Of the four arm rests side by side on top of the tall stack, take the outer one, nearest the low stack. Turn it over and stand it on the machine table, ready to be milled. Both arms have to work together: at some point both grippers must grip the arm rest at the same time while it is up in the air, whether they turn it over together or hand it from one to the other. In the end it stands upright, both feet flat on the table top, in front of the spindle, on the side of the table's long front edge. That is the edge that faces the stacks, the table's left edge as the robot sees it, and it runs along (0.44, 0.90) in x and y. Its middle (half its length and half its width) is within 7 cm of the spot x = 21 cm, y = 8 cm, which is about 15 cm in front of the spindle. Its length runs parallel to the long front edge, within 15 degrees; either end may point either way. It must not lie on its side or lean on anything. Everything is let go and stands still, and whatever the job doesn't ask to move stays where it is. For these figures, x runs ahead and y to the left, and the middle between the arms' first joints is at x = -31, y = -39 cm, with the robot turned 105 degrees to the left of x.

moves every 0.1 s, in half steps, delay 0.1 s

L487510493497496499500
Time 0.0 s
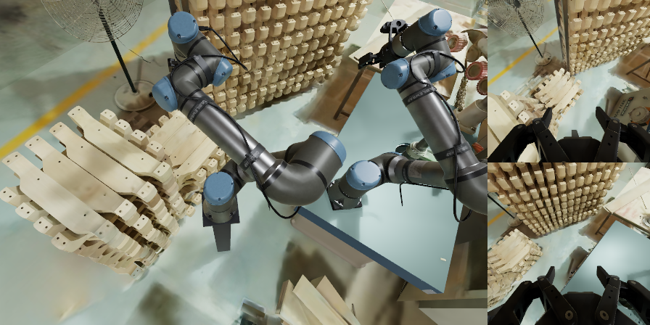C560 R637667462493587548599501512088 L462665442493586550599500513088

L455540472492484498500
L414580437483468493500
L382618398475452491500
L372642362468442487500
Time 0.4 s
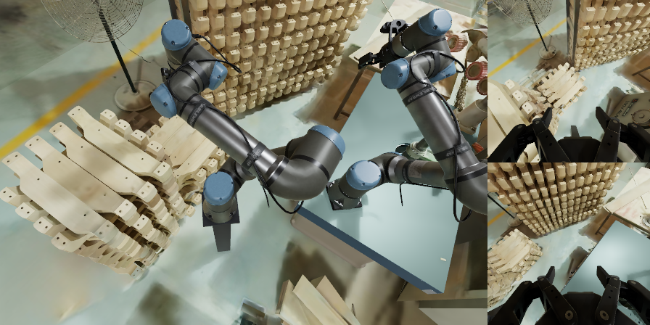C560 R637667462493587548599501512088 L449677433488591541595499530088

L381656332466434482500
L404660313465432478500
L437654309467434477500
L469640319472440477500
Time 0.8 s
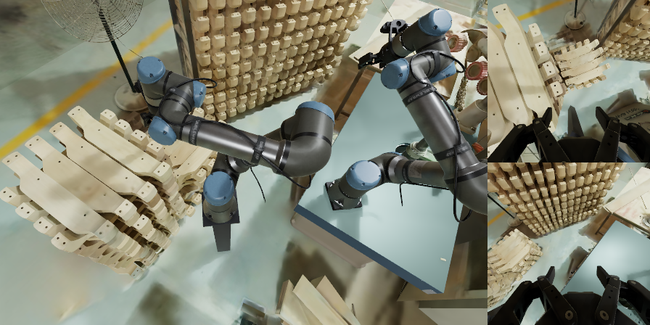C560 R637667462493587548599501512088 L430706400489598514575499567088

L495616346477450478500
L509588382482460480500
L511554428488476486500
L506522469494488494500
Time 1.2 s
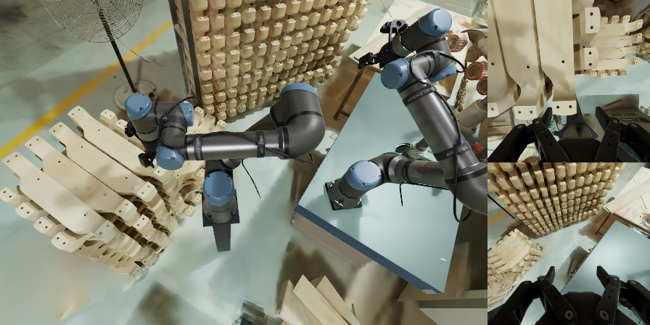C560 R637667462493587548599501512088 L430724376500600500553500585087

L502506492
hold
hold
hold
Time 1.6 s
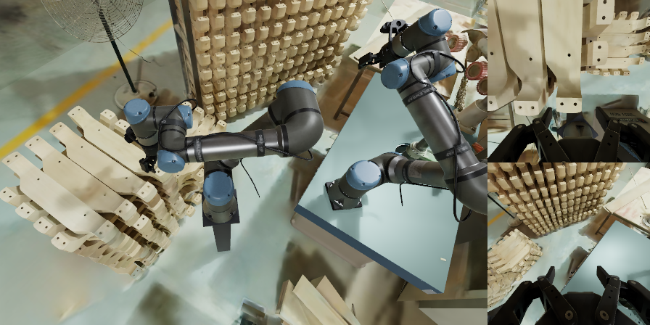C560 R637667462493587548599501512088 L430725376500600500553500585087

hold
L495510496500502500495
L494522492502504499495
L494520492
L494518492
L494518492501502502500
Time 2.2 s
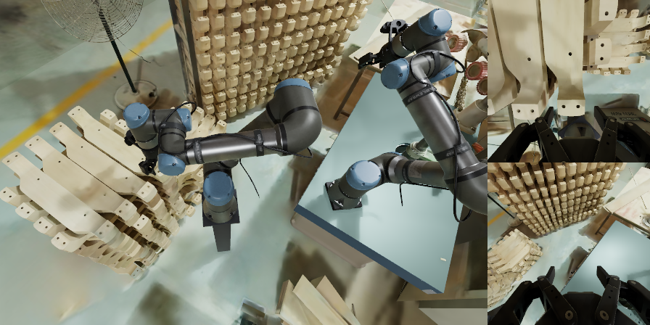C560 R637667462493587548599501512088 L430728375500600500554499584082

L494520492
L495518496
L497518499
L500520500
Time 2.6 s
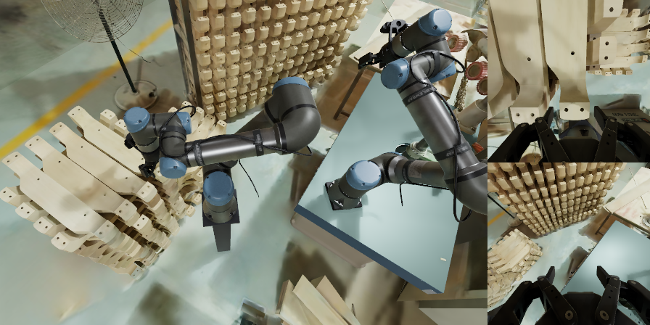C560 R637667462493587548599501512088 L429731373500600501555500584082

L500518500
L500516500
L498514501
L498514501
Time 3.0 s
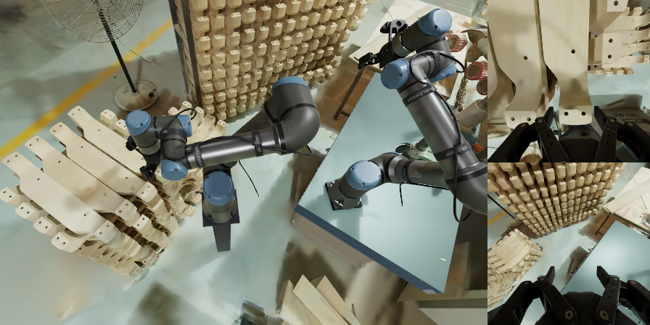C560 R637667462493587548599501512088 L429734373500600501555500584082

L498512501
L501512502
L500510500
L500508500
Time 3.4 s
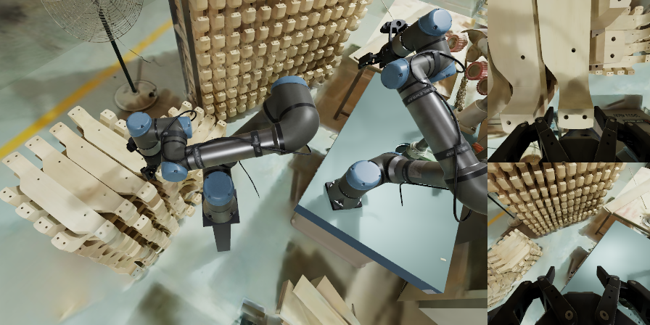C560 R637667462493587548599501512088 L429736373500600501555500584082

L500506500
L498506501
L498508501
L498506501
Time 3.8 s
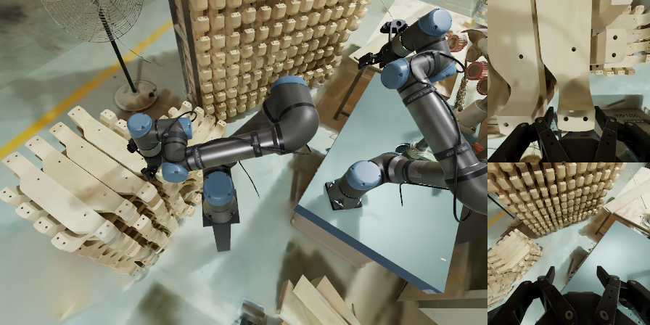C560 R637667462493587548599501512088 L429738373500600501555500584082

L501506502
L501506502
L501506502
L500506500
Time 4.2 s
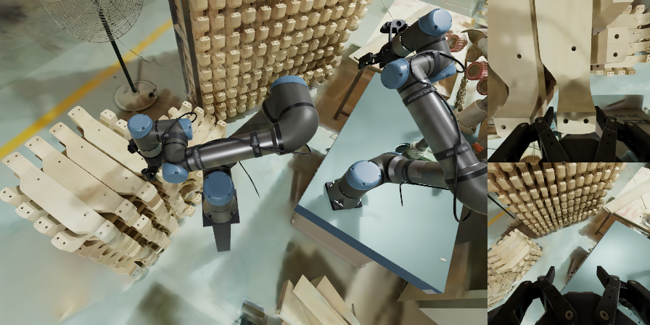C560 R637667462493587548599501512088 L429739373500600501555500584082

L498506501
L498506501
L498506501
L500506500
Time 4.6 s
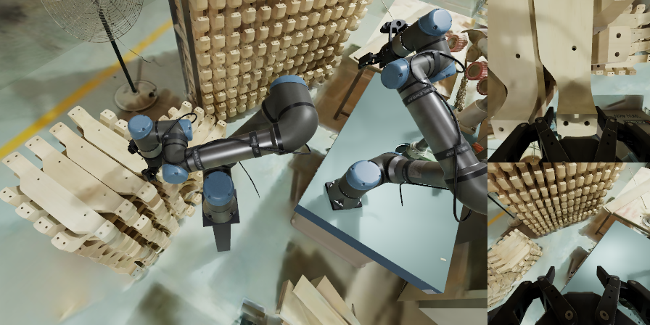C560 R637667462493587548599501512088 L429740373500600501555500584082

L500506500
hold
hold
hold
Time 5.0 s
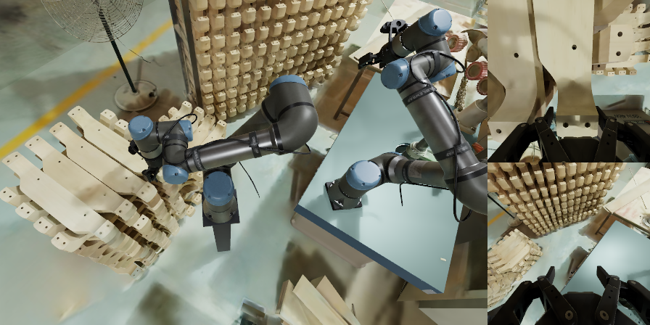C560 R637667462493587548599501512088 L429740373500600501555500584082

hold
L500500500500502500460
L500500500500502500460
L500500500500500500460
L500500500500500500460
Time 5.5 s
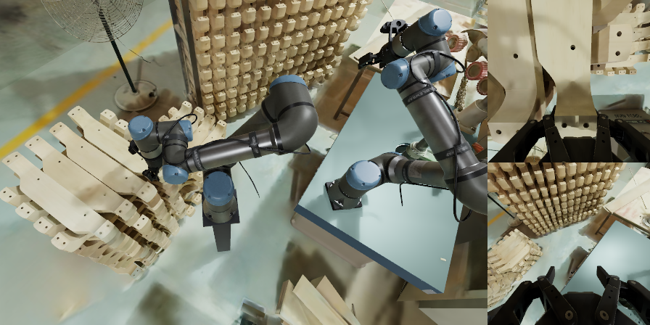C560 R637667462493587548599501512088 L429740373500600501556499583063

L500500500500500500460
L500500500500500500460
L500500500500500500460
hold
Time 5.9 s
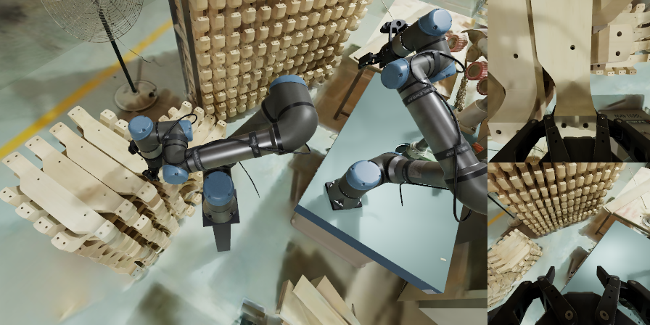C560 R637667462493587548599501512088 L429740373500600501556499583063

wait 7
L496486502
L483448507
L469396514
L460350523498498501490
L466324530
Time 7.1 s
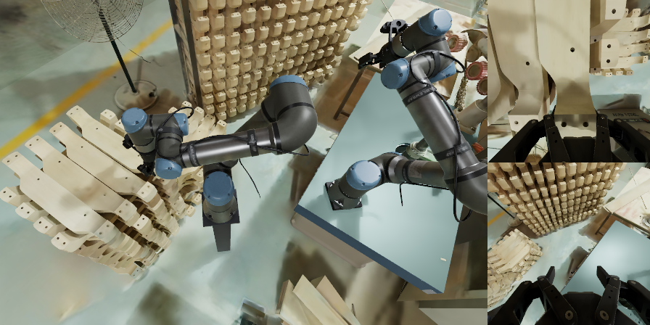C560 R637667462493587548599501512088 L425725376500600501555499583063

L477316533
L489328531500498500490
L498360526
L500408518
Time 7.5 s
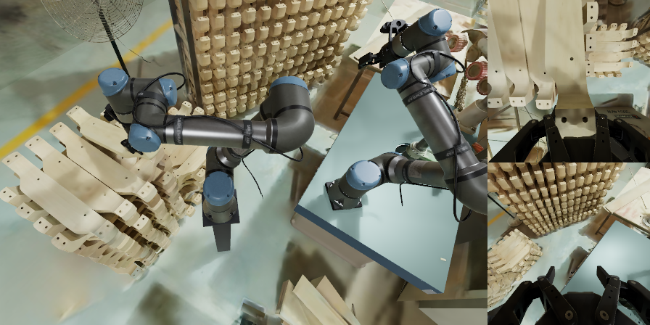C560 R637667462493587548599501512088 L422694381501600500554499584063

L502458508
L502488504
hold
hold
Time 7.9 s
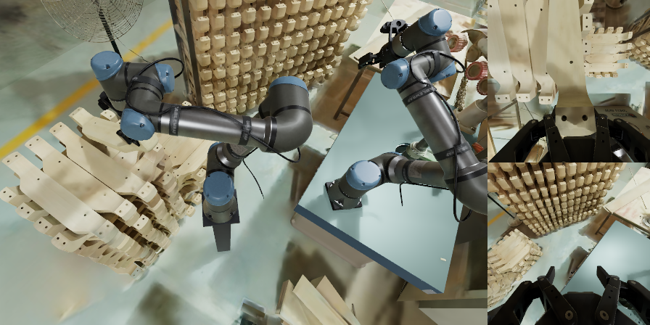C560 R637667462493587548599501512088 L422689382501600500554499584063

hold
L498492501
L491476500
L485452501
L478428501
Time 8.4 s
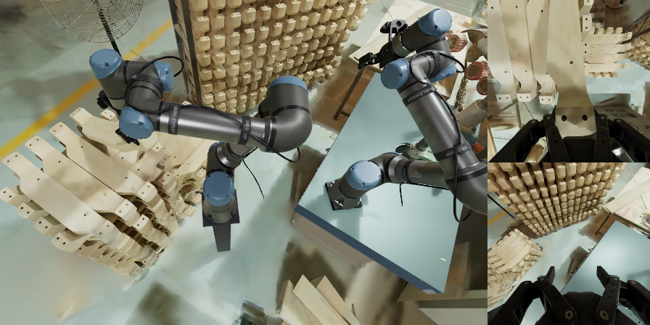C560 R637667462493587548599501512088 L420684382501600500554499584063

L474408503498504501490
L470392503
L470380503500506500490
L470370503
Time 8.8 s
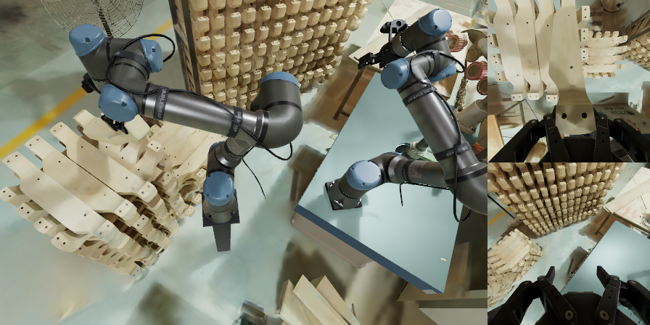C560 R637667462493587548599501512088 L415664383501600500556500583063

L472366503500506500490
L476366502
L480370501500506500490
L485376501501506502490
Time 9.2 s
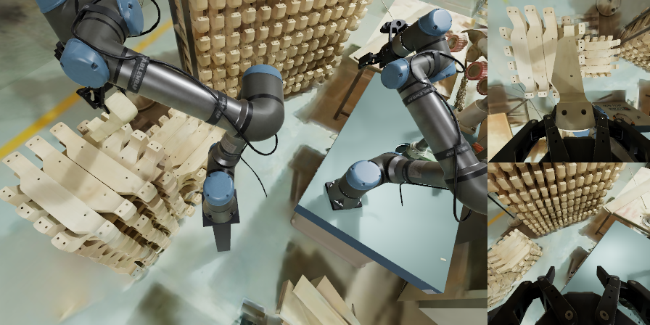C560 R637667462493587548599501512088 L411640384501600500559500581063

L488384504501506502490
L495396503498506501490
L499408503
L503420501500506500490
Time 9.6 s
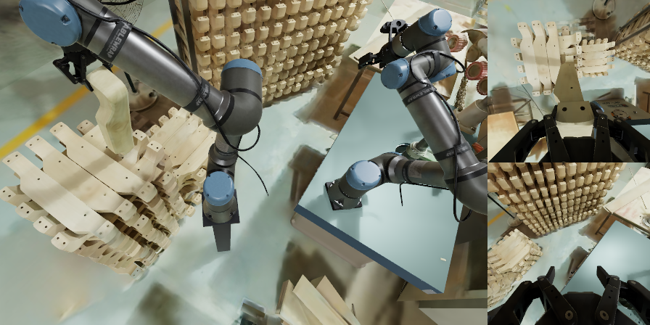C560 R637667462493587548599501512088 L411621384501600500561500579063

L505432502
L505446502
L505460502500502500490
L504470500
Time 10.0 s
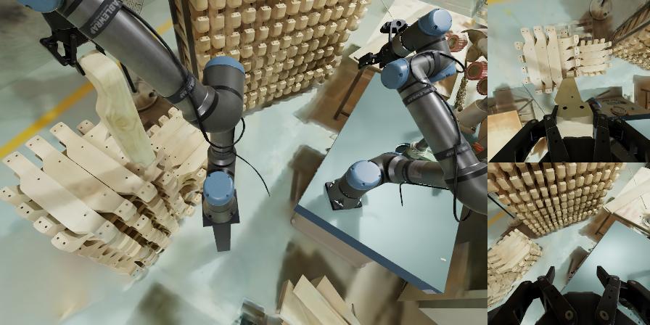C560 R637667462493587548599501512088 L411612384500600500563500578063

L503484501
L500492500
hold
hold
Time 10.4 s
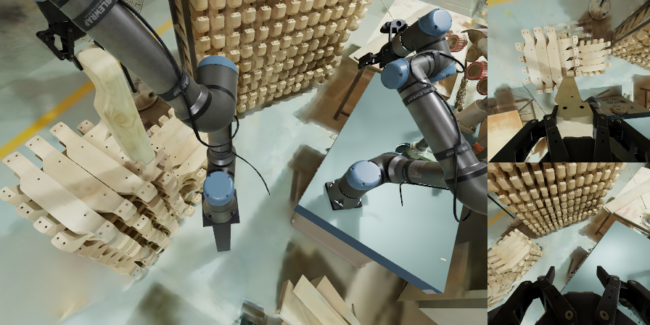C560 R637667462493587548599501512088 L412610384501600500563499577063

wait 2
L500500504500502500490
L501502520500508500490
L507504542500518500490
L510506565500528500490
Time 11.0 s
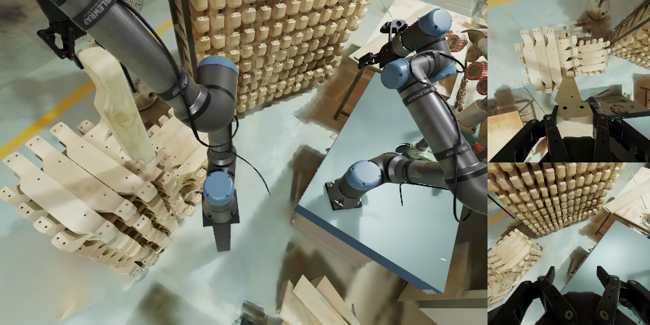C560 R637667462493587548599501512088 L413611389501600500569499573063

L517508586500536500490
L525510607501544502490
L539512624501550502490
L556516638500556500490
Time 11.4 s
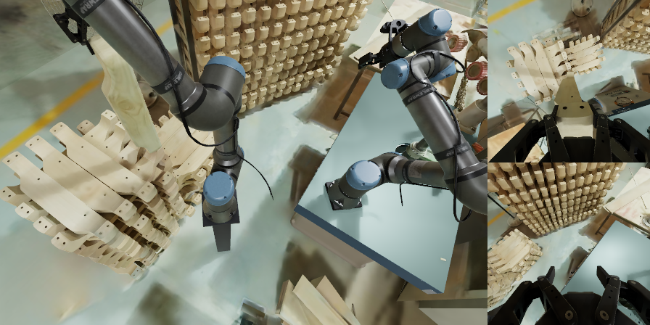C560 R637667462493587548599501512088 L417612406500600500584500555063

L575520648500562500490
L598520654500566500490
L620522656500568500490
L641522654500570500490
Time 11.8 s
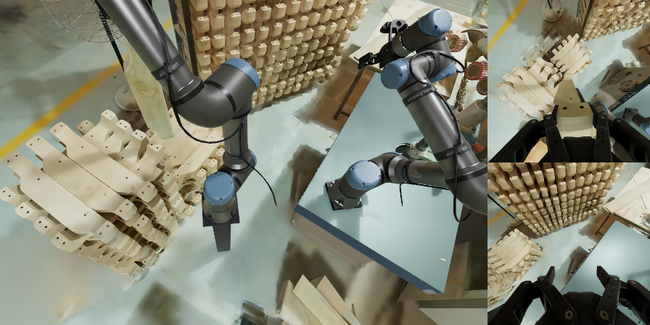C560 R637667462493587548599501512088 L433616434500600500599500517063

L663524644500572500490
L683526629500572500490
L699526613500572500490
L709524594501570502490
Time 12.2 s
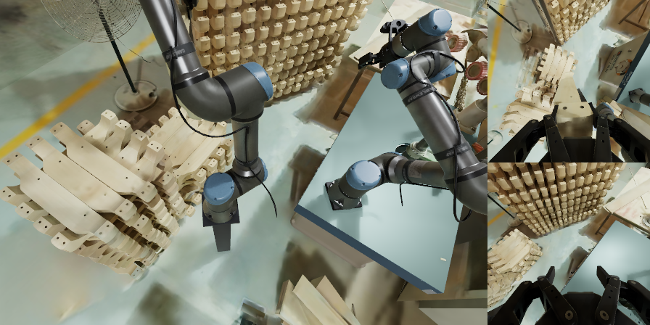C560 R637667462493587548599501512088 L471621460500600500594500466063

L716526573500568500490
L715524550500564500490
L709524531500560500490
L695522513501554502490
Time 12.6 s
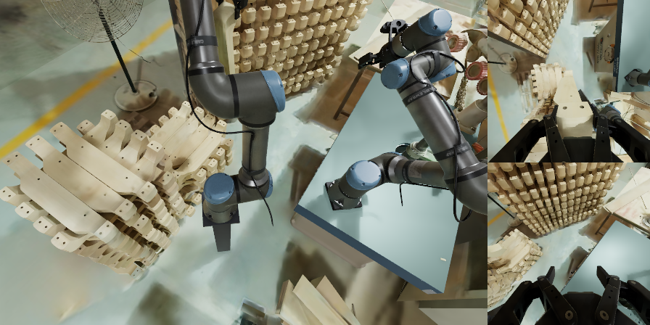C560 R637667462493587548599501512088 L505625469500600499576499435063

L676520499501548502490
L651518490500542500490
L624514486500534500490
L593510487500526500490
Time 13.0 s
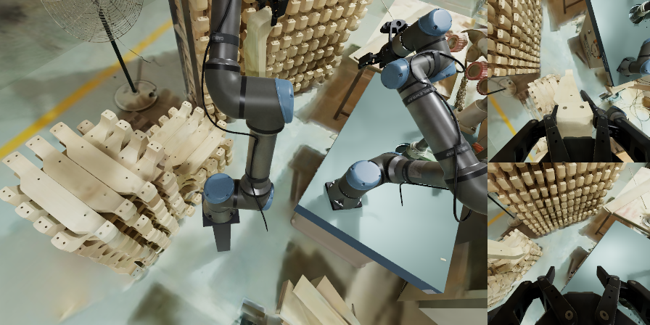C560 R637667462493587548599501512088 L535629468500600500555500416063

L556506490500514500490
L521502498500506500490
L504498500
hold
